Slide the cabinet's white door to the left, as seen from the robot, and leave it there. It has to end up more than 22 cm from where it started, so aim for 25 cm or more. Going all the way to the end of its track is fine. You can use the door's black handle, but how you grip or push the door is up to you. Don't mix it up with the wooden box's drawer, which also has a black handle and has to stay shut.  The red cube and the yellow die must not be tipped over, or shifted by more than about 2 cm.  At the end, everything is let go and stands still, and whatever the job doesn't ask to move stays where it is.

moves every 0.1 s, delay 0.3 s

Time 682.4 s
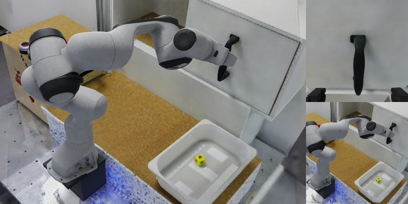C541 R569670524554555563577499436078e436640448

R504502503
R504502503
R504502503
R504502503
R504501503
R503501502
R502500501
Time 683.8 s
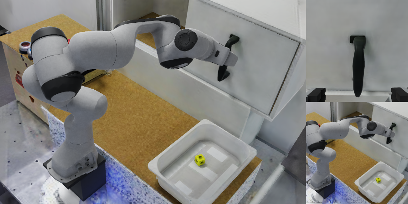C541 R570671524554555564577499436078e438639448

R527512532499502500500
R523509524
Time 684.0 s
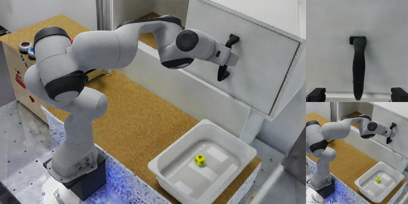C541 R572672527554554564577500436078e441639449

R520508520499502500495
R517506516499501500495
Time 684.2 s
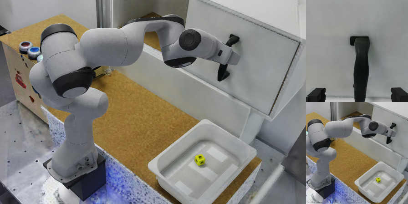C541 R575674532554554564577500436078e446637452

R512503509499501500490
R507501505499501500495
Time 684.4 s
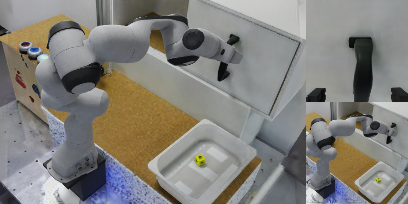C541 R579675536555554564576500435076e450636455

R503500501500501500486
hold
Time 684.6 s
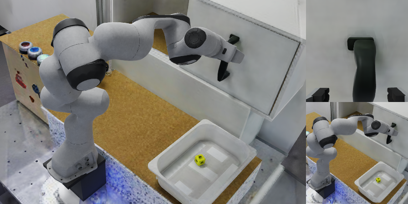C541 R581676539555554563576499435070e453636458

R500501500500500501485
R499501500
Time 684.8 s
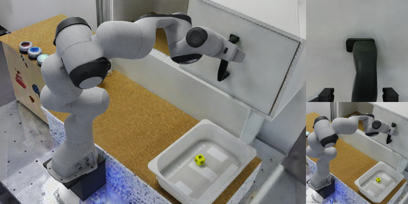C541 R582676540555555563576499435059e454635459

R499501501500500501485
R498501501
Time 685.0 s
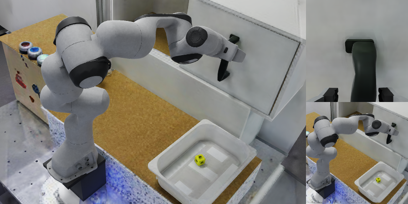C541 R582676540556555563575498434049e454635459

R498501501500500501484
R496501503500499501494
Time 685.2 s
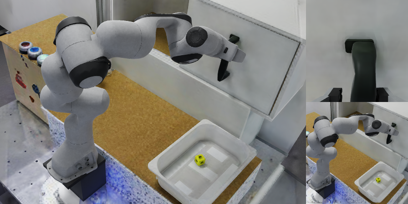C541 R582676540556555563575498434040e454635459

R493500505500499501494
R489500508
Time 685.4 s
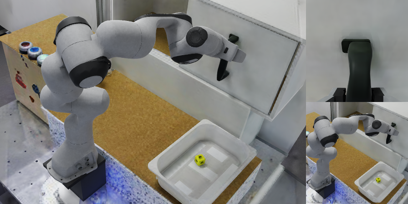C541 R582676539556555562575498434030e454635459

R478500517
R468500525
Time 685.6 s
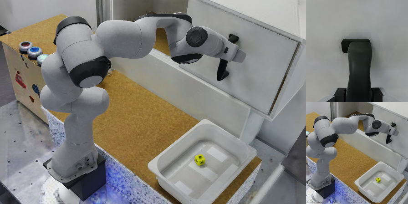C541 R582676539556555562575498434028e454635459

R458499533500499501506
R453499538
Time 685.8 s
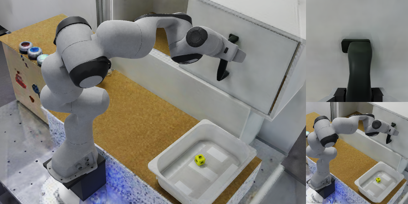C541 R582676540556555562575498434028e454635459

R451499539
R462499530
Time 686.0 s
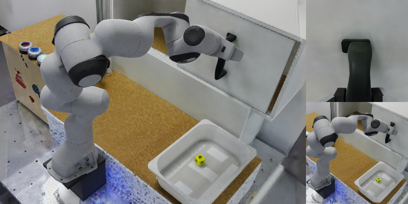C541 R579676542556555562575498434028e453634460

R462499530
R461499531
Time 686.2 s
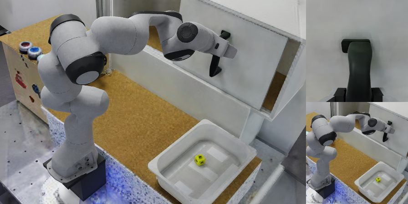C541 R574676547556555562575498434028e450633461

R457499535
R464499529
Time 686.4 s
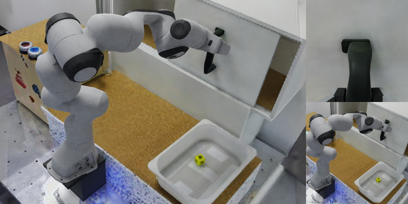C541 R569676551556554563575498434028e447633462

R462499530
R461499532
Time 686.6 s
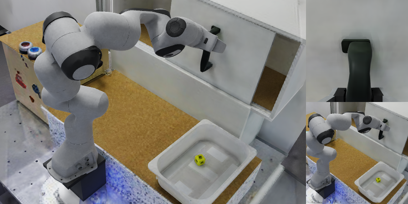C541 R565676554556554563575498434028e445632463

R457499535
R465499529
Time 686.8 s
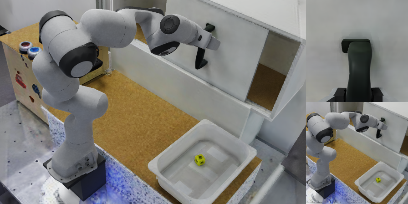C541 R560675558556554563575499434028e443631464

R464499530
R463499531
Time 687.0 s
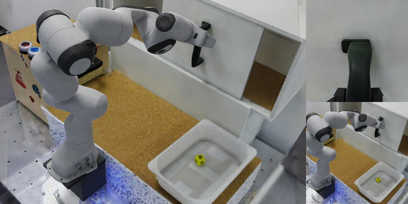C541 R556675562556554563575499434028e441631466

R461499532
R466500528
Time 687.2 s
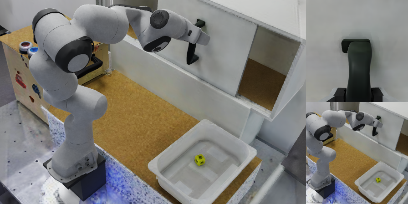C541 R551675566555554563576499435028e439630467

R469500525
R474500522
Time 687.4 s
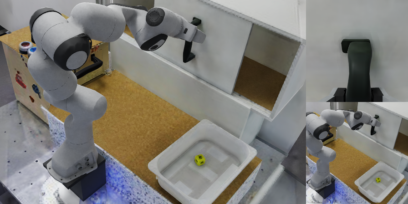C541 R547675570555555563576499435028e437630468

R476500519
R479500517
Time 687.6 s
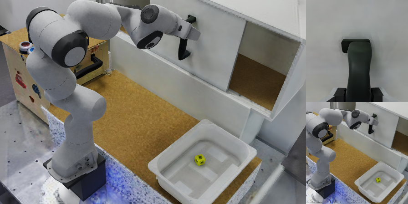C541 R542675574555555563576500435028e434630470

R482500515
R484500513
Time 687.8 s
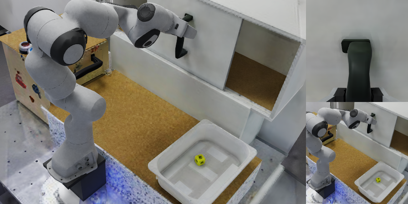C541 R539675577555555563576500435028e433629471

R486500511
R487500511
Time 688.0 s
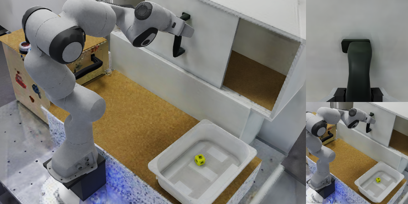C541 R537675579554555563576500435028e432629472

R487500510
R487500510
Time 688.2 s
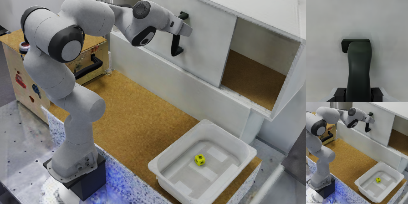C541 R535674580554555563576500435028e431629473

R489500508
R491501507
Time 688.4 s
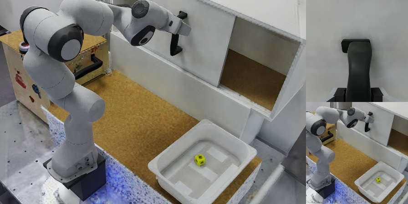C541 R534674581554555563576500435028e430629473

R493501505
R494501504
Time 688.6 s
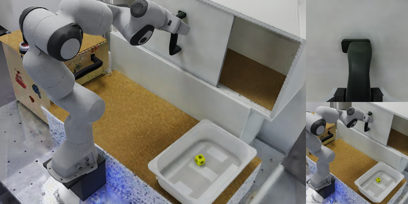C541 R533674582554555563576500435028e429629474

R495501504
R495501504
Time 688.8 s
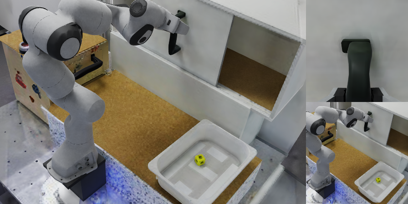C541 R532674582554555563576500435028e429629474

R496501503
R497501502
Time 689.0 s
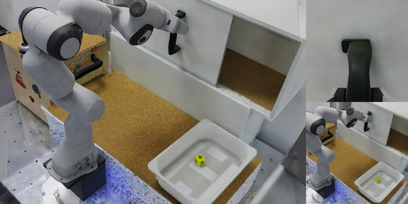C541 R532674583554555563576500435028e429629474

R497501501
R497501501
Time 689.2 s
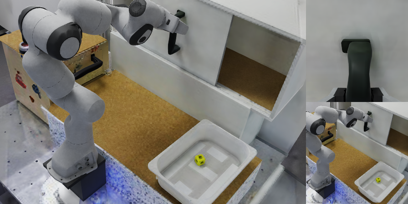C541 R532674583554555563576500435028e429629474

R497501501
R497501501
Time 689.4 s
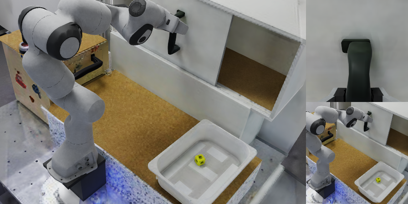C541 R532674583554555563576500435028e429629474

R497501501
R497501501
R497501501
R497501501
R497501501
R497501501500501499514
R498501501500501499514
R499501500500501500511
R502503496
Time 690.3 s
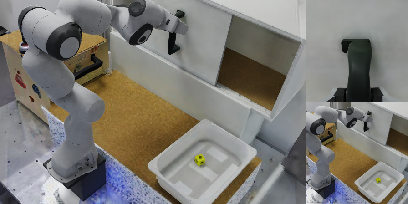C541 R531674583554555563576500435030e429629474

R504503495
R504503495
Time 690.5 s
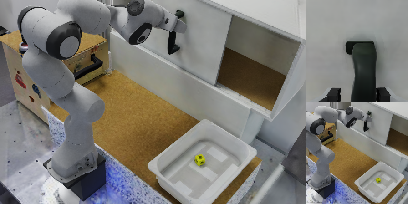C541 R530674584555554564576499435042e428629475

R498498488500501501516
R493492482500501501516
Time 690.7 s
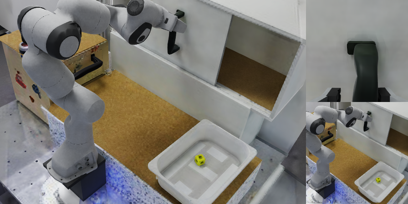C541 R530674585555554564576499435042e428629475

R481479468499501501530
R470469455499501501520
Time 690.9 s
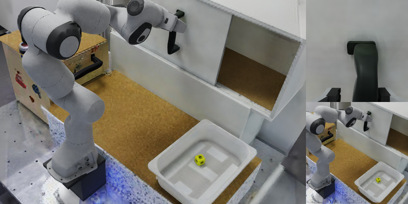C541 R530674585555554564576499435045e428629475

R467470453499501502511
R468474455
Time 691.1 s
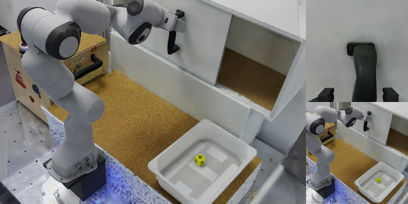C541 R530672584555554564576499435062e427629474

R476488466
R485499477
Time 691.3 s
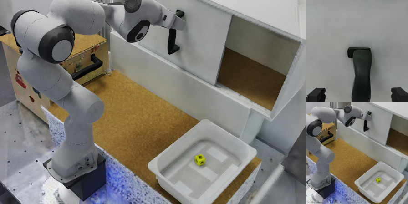C541 R527667580555554564576498435079e422631470

R492506486
R496508490498501502500
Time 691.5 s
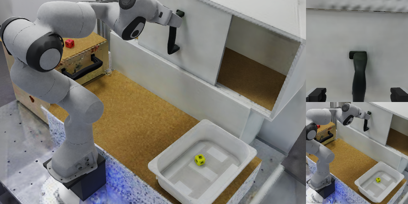C541 R523662575556553564576498435077e416635464

R498507492498501502500
R499505492
